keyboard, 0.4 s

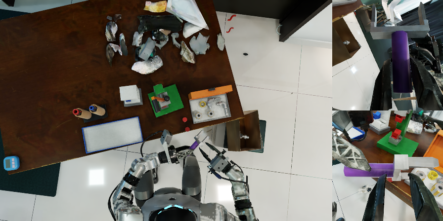R 153 1060 -38, -70 20 68, 66 -17 73, 26. L 102 1081 -50, 96 7 28, 18 -91 -37, 20. Camera 1189, 0 99 10, 100 0 0

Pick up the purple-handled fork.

R> a4 f1 w3 x1 L> x20
